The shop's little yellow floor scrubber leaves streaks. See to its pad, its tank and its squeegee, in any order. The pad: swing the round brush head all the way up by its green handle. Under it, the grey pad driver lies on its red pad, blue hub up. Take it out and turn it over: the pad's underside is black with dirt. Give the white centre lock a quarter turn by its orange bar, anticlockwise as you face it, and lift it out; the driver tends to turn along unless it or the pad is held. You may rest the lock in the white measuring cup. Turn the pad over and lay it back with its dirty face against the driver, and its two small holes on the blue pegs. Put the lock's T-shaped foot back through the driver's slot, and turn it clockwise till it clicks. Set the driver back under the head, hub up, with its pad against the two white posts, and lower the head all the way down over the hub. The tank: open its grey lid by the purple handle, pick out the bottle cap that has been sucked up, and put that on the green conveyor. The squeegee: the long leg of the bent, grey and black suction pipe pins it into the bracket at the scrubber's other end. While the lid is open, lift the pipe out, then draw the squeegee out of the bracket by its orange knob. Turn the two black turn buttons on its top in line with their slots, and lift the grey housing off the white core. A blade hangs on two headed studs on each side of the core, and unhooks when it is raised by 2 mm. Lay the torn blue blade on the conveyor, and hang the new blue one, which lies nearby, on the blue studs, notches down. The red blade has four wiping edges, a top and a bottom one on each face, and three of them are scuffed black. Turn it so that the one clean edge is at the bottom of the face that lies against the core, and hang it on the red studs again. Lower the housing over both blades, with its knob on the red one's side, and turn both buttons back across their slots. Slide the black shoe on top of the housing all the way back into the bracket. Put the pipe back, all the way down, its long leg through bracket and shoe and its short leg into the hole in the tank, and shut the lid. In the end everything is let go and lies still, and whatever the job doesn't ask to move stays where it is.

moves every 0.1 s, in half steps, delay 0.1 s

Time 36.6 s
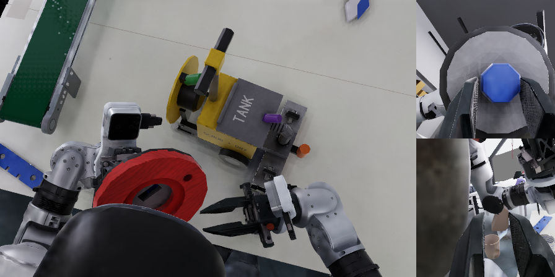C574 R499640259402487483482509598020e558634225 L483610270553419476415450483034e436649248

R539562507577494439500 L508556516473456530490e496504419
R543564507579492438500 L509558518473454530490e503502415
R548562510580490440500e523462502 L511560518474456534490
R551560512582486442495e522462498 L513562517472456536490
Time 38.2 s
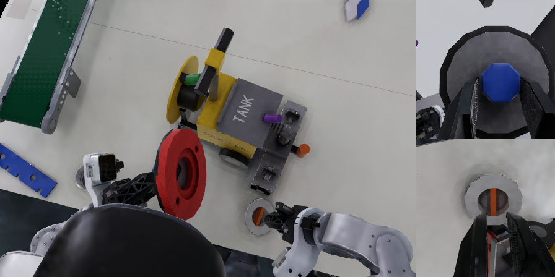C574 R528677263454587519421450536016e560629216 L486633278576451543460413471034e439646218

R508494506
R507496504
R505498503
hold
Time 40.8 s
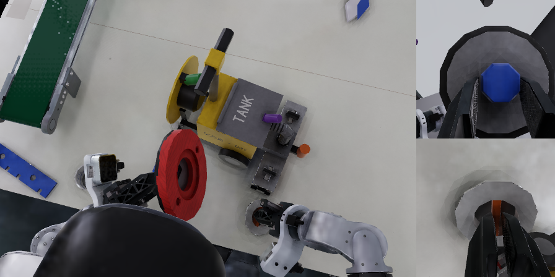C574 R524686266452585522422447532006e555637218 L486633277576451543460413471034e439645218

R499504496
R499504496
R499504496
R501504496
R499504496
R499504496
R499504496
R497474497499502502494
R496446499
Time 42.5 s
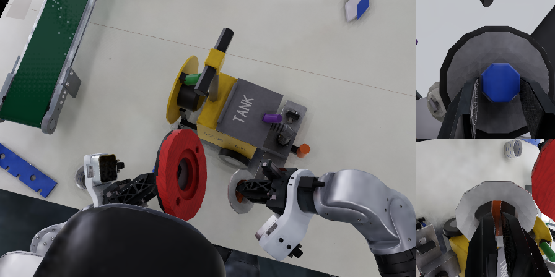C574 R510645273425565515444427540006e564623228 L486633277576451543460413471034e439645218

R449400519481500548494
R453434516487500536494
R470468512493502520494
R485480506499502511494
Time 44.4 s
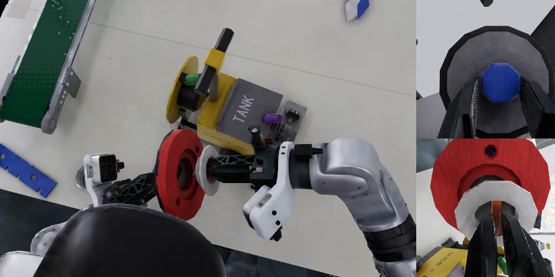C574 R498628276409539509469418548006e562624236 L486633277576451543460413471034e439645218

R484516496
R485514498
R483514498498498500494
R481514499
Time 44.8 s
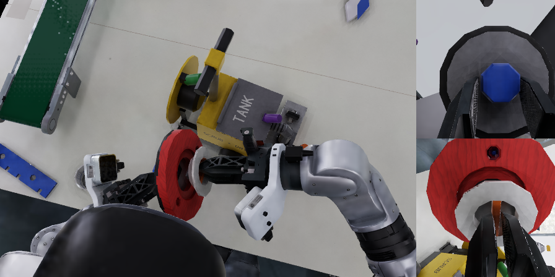C574 R496629276408539509470417548006e561625236 L486633277576451543460413471034e439645218

R487510497
R493508496
R495506497
R497506497
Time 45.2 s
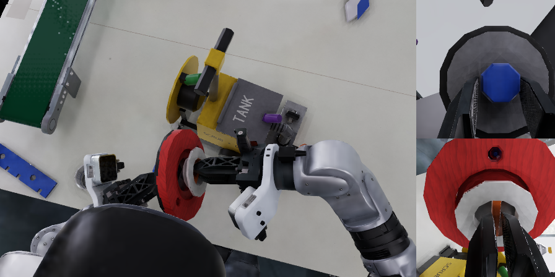C574 R495630276408538509470417548006e560626237 L486633277576451543460413471034e439645218

R497506497
R497506497
R497504497
hold
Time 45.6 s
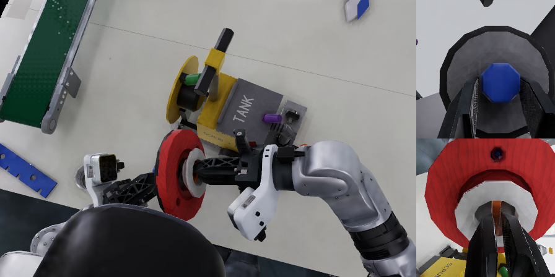C574 R494631276408539508470418548006e560627237 L486633277576451543460413471034e439645218

hold
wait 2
R494502501
R488504501
R486506502498500500494
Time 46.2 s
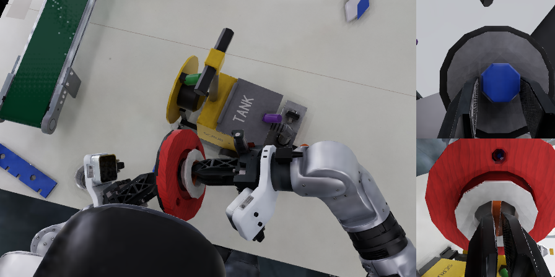C574 R493631276408538508470418548006e560627237 L486633277576451543460413471034e439645218

R486506502
R486506502
R488506501
R492504500
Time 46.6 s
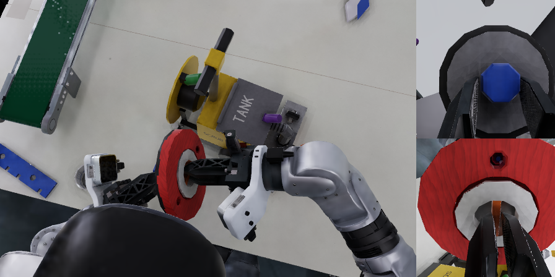C574 R491632276408538508470418549006e559628238 L486633277576451543460413471034e439645218

R496502499
hold
hold
hold
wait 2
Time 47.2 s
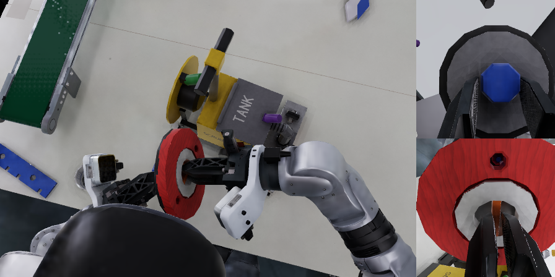C574 R491632276408538508470418549006e559628238 L486633278576451544460413471034e439645217

R500502498487502499494
R500502498475508500494
R499500496452518504494
R499500496437524504494
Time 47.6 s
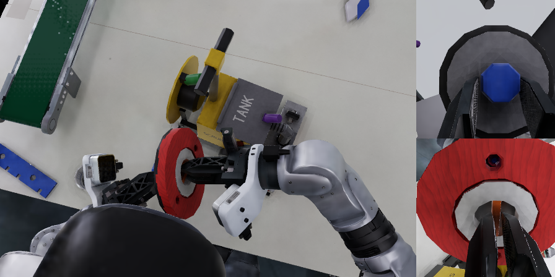C574 R490632276408539508473424559006e559627238 L485633278575451544460413471034e439645217

R500502498427528506494
R500502498427530506494
R500502498427530506494
R501502498427530504494
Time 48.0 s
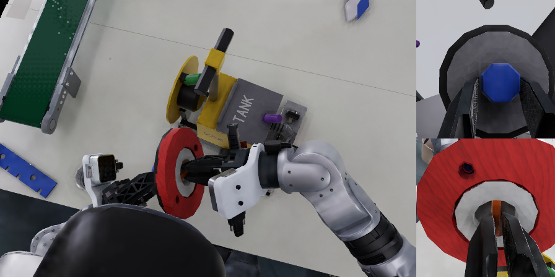C574 R490632276408539508489454588006e561625238 L485633278575451544460413471034e439645217

R501500498425528505494
R503500495425530505494
R505500495425530507494
R505500497427530506494
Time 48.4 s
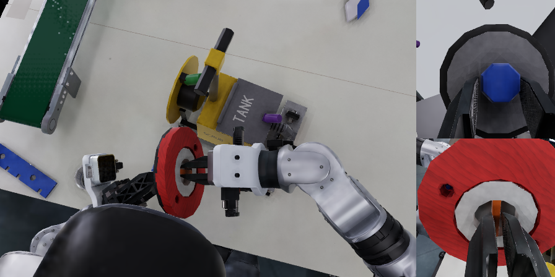C574 R490632276408539507506496600006e562622240 L485633278575451544460413471034e439645217

R504498499427530506494
R504498501427530504494
R502500500437526504494e491506515
R501500498452520504494e491510513
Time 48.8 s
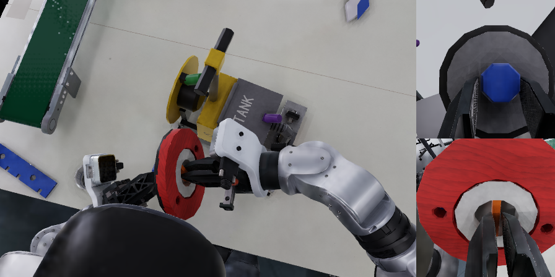C574 R490632275409540507523536591006e561621242 L486633278575451544460413471034e439645217

R501500498472512503494
R501500498486506502494
R502500500492502502494
hold
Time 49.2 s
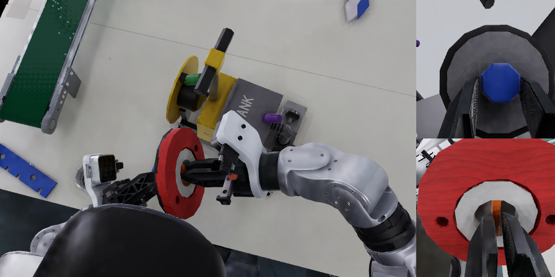C574 R490632275409540508527545585006e560622243 L486633278575451544460413471034e439645217

hold
hold
hold
R502500500496500501514
R502500500496500501508
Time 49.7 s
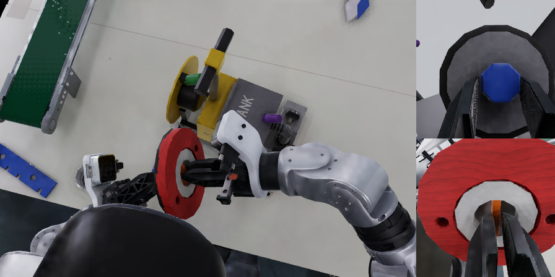C574 R490632275409540507527546585007e560622243 L486633278576451544460413471034e439645217

R502498501498502500505
hold
hold
hold
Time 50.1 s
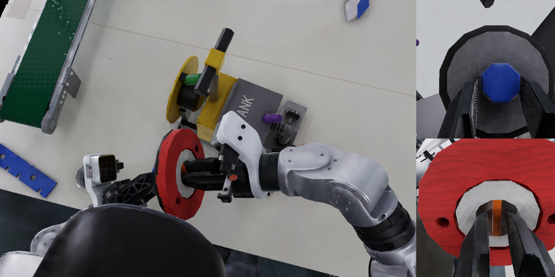C574 R490632275409540507526546585014e561621242 L486633278576451543460413471034e439645217

R527490501
R549482500
R585498503513512501500
R605518508525522502500 L497506505
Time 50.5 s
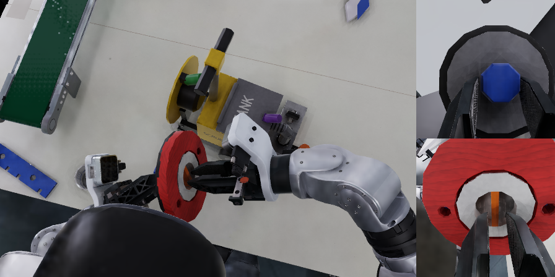C574 R495632273408540506526548584014e562620237 L486632277576450542459413472034e439645218

R628538508547534496506 L469512523509500520490
R638542508560538491506 L441520542522502538490
R649538509568546485508 L414532566533506558490
R655536510569550480505 L401540579540504566490
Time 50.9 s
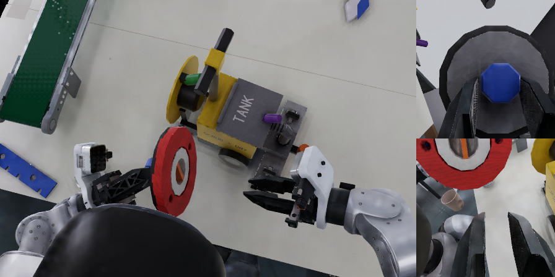C574 R517642272412536532545535582020e563621214 L481634280584458534470411465034e432645225

R644532504557548479500 L406556590544506575490
R628532498543542481500 L411562595546508575490
R580518496523526486500 L426572597546512575490
R540508496510512489500 L439580592545514577490
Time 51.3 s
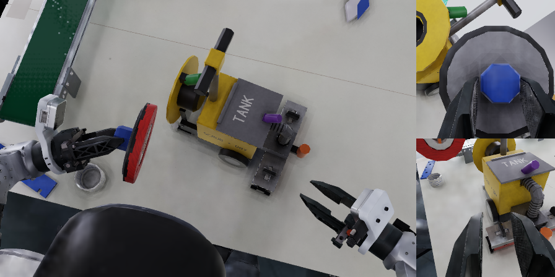C574 R541649273430526567570506571023e556627201 L466644297598495517506421439034e419638246

R513500495502502493500 L457582590543518578490
R507500496 L469582587543520580490
R507502496 L483580585544522582490
R507502496 L490580581544522582490
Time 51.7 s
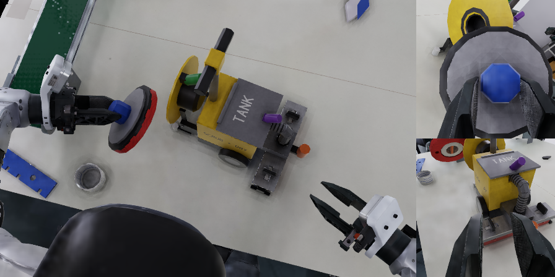C574 R542649273431526567571504571023e555628200 L464657311593535505525447419034e422632264

R505500497 L503572578544522582490
L516566577546524581490
L528554567543524578490
L530542567541524572490
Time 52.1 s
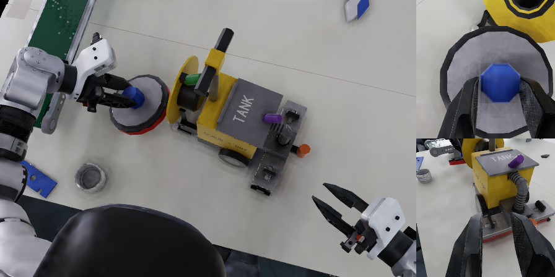C574 R542649272432527568571503570023e555628200 L469669321569572503523481405034e430629275

L523540548530516552490
L513540536521506534490
L496522526513498517490
L497498528512496507490
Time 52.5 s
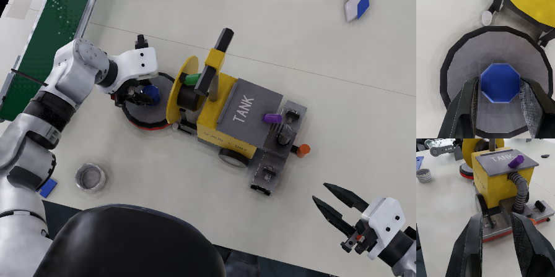C574 R542649272431527568571503571023e555628200 L474677324552585504516495401034e437628279

L494488524509496502490
L494482526510496499490
L492482527509496502490
L494480526511496501490
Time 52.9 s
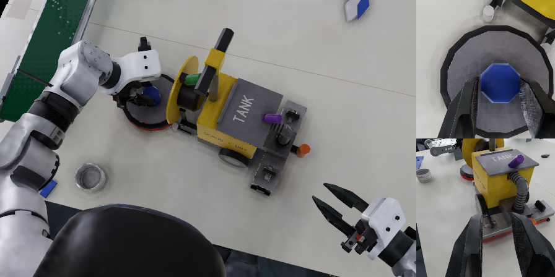C574 R542649272432527568571503571023e555628200 L474678324550586505516497401034e438628280

L493484520508496500490
L497490511
L498494507
L499496504
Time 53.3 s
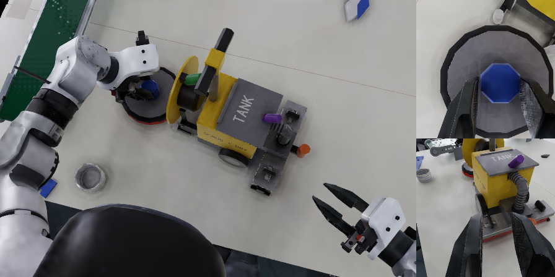C574 R542649272432527568571503571023e555628200 L474677327550586508517499402034e438628280

hold
hold
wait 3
L504510499498498499490
L508518498
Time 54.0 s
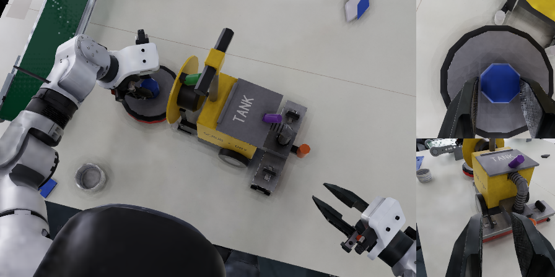C574 R542649272431527568571503571023e555628200 L474677327550586509517500402034e438628280

L510522498496500499490
L509516496
L509514494
L510516491
